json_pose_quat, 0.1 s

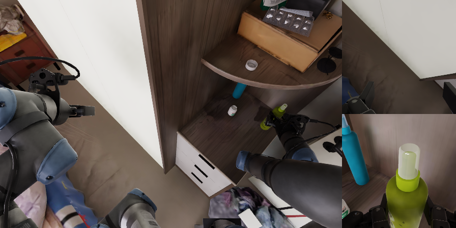R 502 -486 163, 86 -12 -50, -14 -99 0, 46. L 376 291 415, 46 -1 -89, 1 -100 2, 88. Camera 73 -10 985, 46 1 -89, 1 -100 0
{"right": {"position": [0.502, -0.486, 0.163], "rotation": [0.036, 0.864, -0.059, 0.499], "gripper": 0.046}, "left": {"position": [0.376, 0.291, 0.415], "rotation": [0.009, 0.971, 0.010, 0.238], "gripper": 0.088}}

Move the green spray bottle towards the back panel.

{"right": {"position": [0.551, -0.480, 0.178], "rotation": [0.036, 0.864, -0.058, 0.499], "gripper": 0.006}}
